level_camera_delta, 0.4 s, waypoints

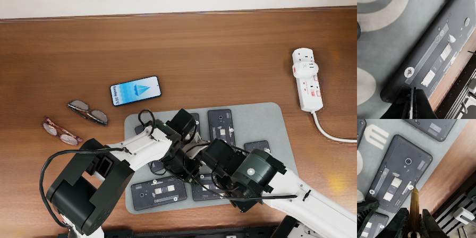R 135 777 90, 1 100 0, 60 -1 -80, 10. L 46 864 128, 52 75 -41, 59 -66 -47, 0. Camera 886, -1 94 34, 100 1 0

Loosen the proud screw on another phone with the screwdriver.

R499504500499500500490 L498506501501501503500
